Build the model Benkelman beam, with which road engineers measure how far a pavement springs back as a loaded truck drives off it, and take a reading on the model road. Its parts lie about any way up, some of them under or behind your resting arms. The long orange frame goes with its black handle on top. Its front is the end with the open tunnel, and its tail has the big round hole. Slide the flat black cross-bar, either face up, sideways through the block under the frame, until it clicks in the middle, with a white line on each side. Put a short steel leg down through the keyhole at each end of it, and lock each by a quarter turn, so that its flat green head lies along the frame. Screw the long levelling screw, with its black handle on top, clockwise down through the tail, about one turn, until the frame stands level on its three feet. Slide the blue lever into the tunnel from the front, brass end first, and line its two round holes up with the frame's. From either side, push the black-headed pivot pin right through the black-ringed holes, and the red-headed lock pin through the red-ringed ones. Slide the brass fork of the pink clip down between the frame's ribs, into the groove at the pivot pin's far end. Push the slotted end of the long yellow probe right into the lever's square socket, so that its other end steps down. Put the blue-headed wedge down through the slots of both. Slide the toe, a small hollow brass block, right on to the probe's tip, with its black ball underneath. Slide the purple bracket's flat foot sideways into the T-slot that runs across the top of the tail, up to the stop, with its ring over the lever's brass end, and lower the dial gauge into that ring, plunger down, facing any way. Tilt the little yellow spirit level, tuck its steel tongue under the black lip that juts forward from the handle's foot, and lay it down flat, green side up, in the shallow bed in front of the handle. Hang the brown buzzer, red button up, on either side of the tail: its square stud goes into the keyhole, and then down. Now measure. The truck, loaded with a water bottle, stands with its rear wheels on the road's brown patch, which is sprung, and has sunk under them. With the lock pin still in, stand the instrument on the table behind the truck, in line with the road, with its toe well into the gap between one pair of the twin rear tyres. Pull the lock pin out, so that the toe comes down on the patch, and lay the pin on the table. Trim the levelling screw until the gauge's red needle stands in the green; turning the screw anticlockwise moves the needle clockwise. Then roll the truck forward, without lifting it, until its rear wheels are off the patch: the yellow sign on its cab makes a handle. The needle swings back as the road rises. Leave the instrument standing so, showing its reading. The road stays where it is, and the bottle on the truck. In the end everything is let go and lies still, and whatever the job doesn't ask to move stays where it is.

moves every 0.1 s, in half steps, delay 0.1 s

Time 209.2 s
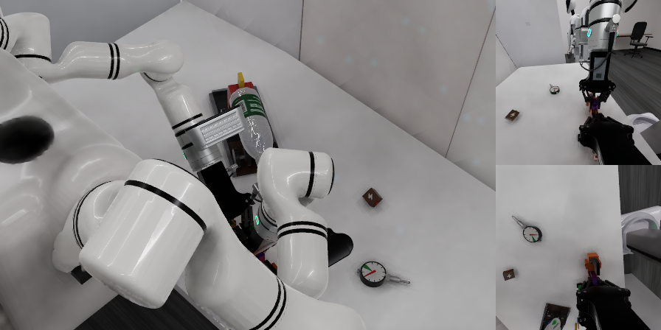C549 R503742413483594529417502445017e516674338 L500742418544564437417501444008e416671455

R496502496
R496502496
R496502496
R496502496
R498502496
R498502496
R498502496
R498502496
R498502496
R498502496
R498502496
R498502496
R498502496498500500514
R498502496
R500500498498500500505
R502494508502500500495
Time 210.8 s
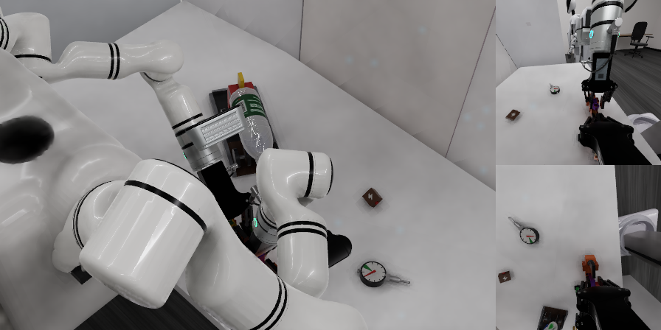C549 R503743411483595527417501444027e516673338 L500742418544564437418501443008e416671455

R502490506
R502486500
R508472494
R511460487
R511466489
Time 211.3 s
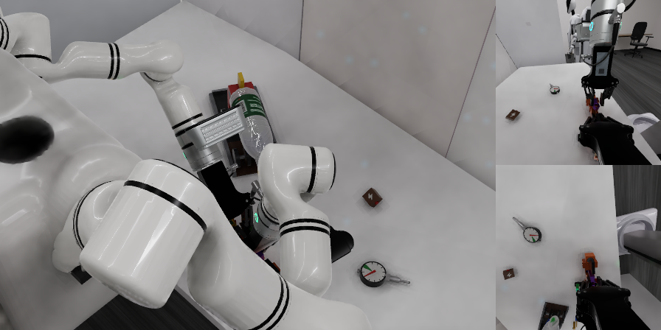C549 R503738411482594528417501444023e518673338 L500742418544564437418501443008e416671455

R510476493
R508480496
R506482496
R510472491
R511458487
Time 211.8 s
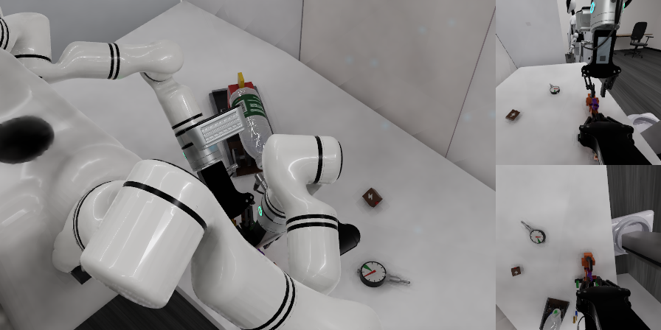C549 R504733410482594528417501444023e520671337 L500742418544564437418501443008e416671455

R517448485
R519444483500498496500
R542470494493486478507e524480537
R558494503486474465507e525474561
R571512516480464455514
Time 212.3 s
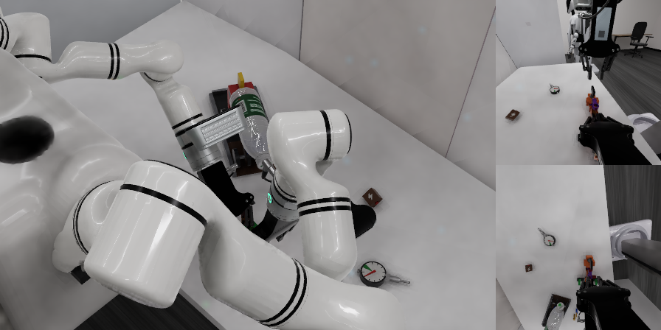C549 R510723406489597523421506439027e525666342 L500742418544564437418500443008e416671455

R583524520473458447510
R589524523469458448515
R585524526467458452510
R584524528464458454515
R580524528460460458510
